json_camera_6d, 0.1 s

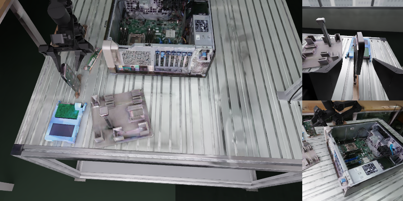R -310 -120 767, 6 100 -3, -100 6 -1, 60. Camera 749, 0 -46 -89
{"arm": {"position": [-0.310, -0.120, 0.767], "rotation": [0.005, -0.030, -1.000, -0.998, 0.063, -0.007], "gripper": 0.060}}

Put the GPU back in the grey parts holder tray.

{"arm": {"position": [-0.309, -0.115, 0.769], "rotation": [0.008, -0.025, -1.000, -0.998, 0.057, -0.010], "gripper": 0.060}}
